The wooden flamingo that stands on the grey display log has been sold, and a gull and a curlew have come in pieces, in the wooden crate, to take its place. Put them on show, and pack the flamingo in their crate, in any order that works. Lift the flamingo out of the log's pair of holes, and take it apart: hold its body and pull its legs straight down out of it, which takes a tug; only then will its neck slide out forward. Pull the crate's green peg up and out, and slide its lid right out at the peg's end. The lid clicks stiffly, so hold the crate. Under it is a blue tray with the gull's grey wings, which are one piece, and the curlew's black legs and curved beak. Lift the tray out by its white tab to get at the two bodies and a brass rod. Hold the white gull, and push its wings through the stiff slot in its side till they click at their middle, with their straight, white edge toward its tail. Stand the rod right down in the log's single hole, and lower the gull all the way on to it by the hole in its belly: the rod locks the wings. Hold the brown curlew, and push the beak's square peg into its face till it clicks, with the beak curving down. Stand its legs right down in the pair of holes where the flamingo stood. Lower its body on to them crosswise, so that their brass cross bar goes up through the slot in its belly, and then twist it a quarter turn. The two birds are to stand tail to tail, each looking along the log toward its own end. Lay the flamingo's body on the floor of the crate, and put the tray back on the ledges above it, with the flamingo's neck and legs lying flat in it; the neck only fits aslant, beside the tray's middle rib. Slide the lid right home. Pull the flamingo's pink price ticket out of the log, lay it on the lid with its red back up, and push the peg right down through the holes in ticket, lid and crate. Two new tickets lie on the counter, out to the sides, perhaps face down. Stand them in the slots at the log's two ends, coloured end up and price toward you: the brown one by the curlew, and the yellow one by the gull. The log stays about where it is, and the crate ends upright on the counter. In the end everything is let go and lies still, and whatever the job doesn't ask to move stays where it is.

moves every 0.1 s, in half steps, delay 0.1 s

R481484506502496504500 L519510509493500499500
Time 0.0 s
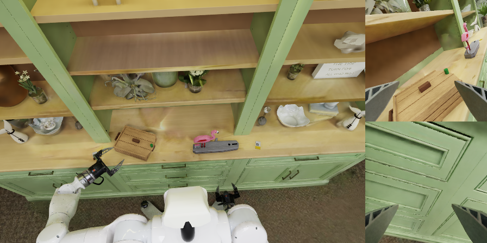C557 R563858354501544590595472513086e583763239 L405777376569507572564539434086e380725264

R462468513505490506500 L539520518484500498500
R447456515509486509500 L554522522480502496460
R443456515508486512500 L555522524480502496460
R457468511506490508500 L541514519488500497472
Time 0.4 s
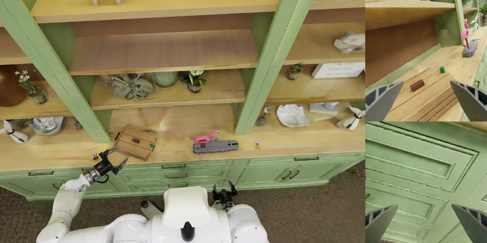C557 R556852356493541591595476518086e584762239 L412782380569515571565530430063e380725265

R457464513506490508500 L543516518486500498491
R448458512507486510500 L549526522479500496500
R441452516508486512500 L559522524480502494500
R443454515507486510500 L555518526482502495500
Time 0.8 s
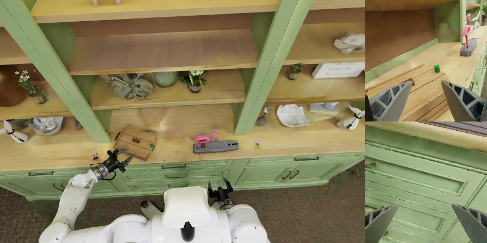C557 R546844359482536592595481525086e586761239 L421787384569523568566519427045e381729266

R441452516509486509500 L553518524483502497500
R443450519509486511500 L552518523483502497500
R440452518508486512500 L545514517487500495500
R442450517508486512500 L537512514489500496500
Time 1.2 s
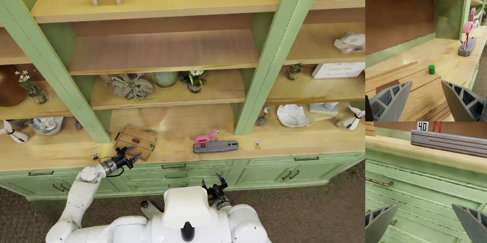C557 R535835362471529591593487534086e587761241 L430791388570530564566508425045e383735269

R442450517509486511500 L533514514488500499500
R442450517509486511500 L525508513492502497500
R442450517509486511500 L519504509495502498500
R442450517509486511500 L511508506
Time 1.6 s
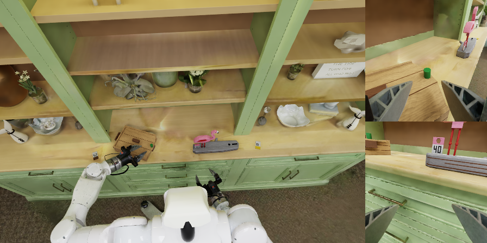C557 R523825366460521589590492542086e588763243 L436793391571533562565501424045e384739271

R443452519507486510500 L508504503
R441450520507486510500 L505502502
R443448519509486511500
R442450517509486511500
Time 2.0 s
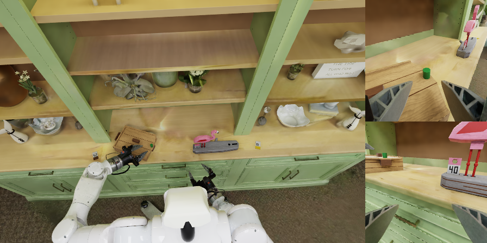C557 R511814370449512585586496552086e588765248 L437794391571534561565501424045e385740272

R447456515507486510500
R456462513506488508500
R471474509504494505500
R475478507504494505500
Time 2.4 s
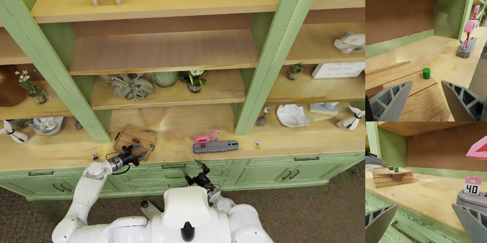C557 R502807372442506582582498558086e587768252 L437794391571534561565501424045e385740272

R475482507502494505500
R479482507502496505500
R482486504502496504500
R484490503
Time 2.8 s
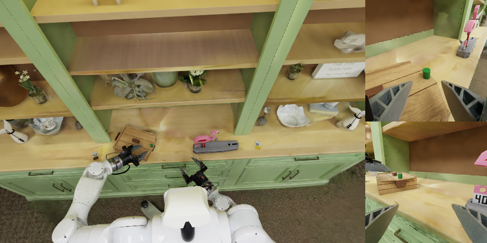C557 R499804373440503580580499560086e586769254 L437794391571534561565501424045e385740272

R488492503501498502500
R488490503502496504500
R488490503
R490492502503498501500
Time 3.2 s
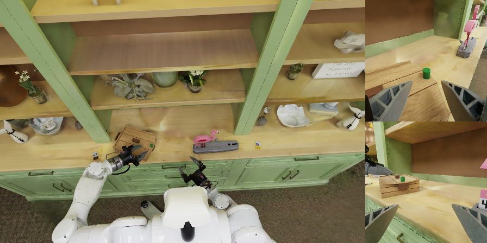C557 R496802374438501578578500562086e585770255 L437794391571534561565501424045e385740272

R489494500
R494496501
hold
hold
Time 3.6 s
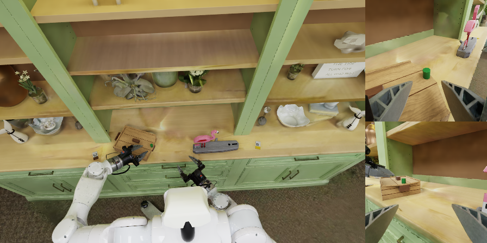C557 R495801374438500578578500562086e585770255 L437794391571534561565501424045e385740272

hold
L507502506499500498485
L514506511499500498485
L522510519500500500491
L527512525
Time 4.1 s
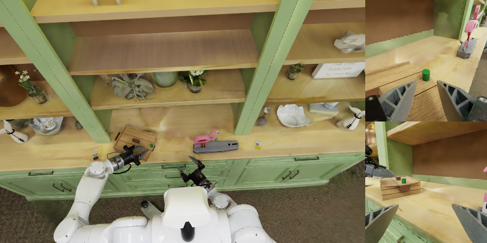C557 R495801374438500578578500562086e585770255 L439795393571534561565500424030e386742273

L528510527
L527512525
L521510521
L516508517
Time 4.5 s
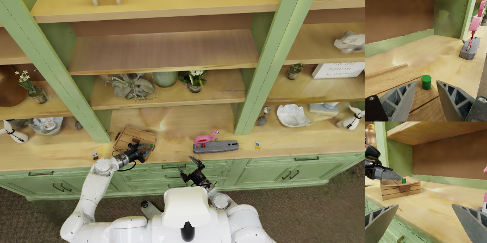C557 R495801374438500578578500562086e585770255 L445798398571534561565500424030e388747277

L509504511
L505504506
L502502504499498498470
L498502501499498498470
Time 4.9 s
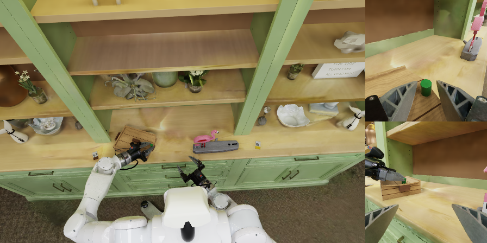C557 R495801374438500578578500562086e585770255 L447798400571534561565500424023e390749279

L497502499500500500483
L497502499500500500485
L497500499500500500485
L498500501500500500485
L498502501
L499502498
L499494498
L499486498
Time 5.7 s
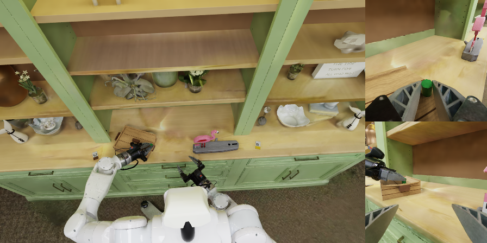C557 R495801374438500578578500562086e585770255 L447798400571534562565500424016e390749279

L497470499
L498460501
L498454501
L498454501
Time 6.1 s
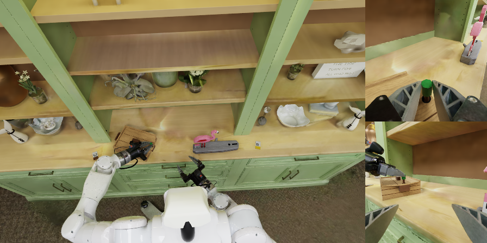C557 R495801374438500578578500562086e585770255 L447793399571534561565499424016e388746278

L496462502
L496474502
L496486502
L496492502
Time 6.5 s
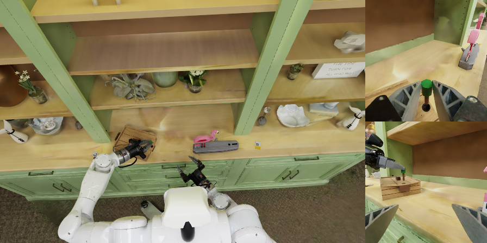C557 R495801374438500578578500562086e585770255 L447787399571534561565500424016e387744277

L496496502
L496496502
hold
hold
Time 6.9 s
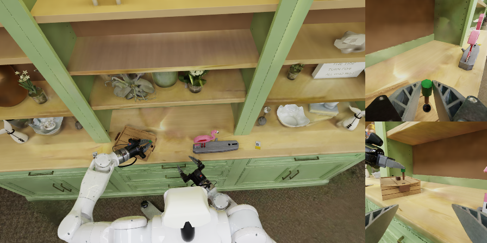C557 R495801374438500578578500562086e585770255 L447787400571534562565500424016e387743277

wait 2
L488498499497504508490
L479496496496508515490
L467492495497510523490
L464496492494510527490
L457494493493512529490
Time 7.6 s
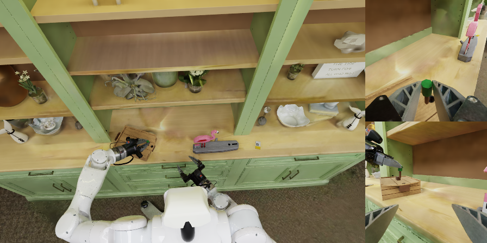C557 R495801374438500578578500562086e585770255 L441786398569546555560506420016e385739280

L454492495492514532490
L452490495493514534490
L452486495495516533490
L454488495493516534490
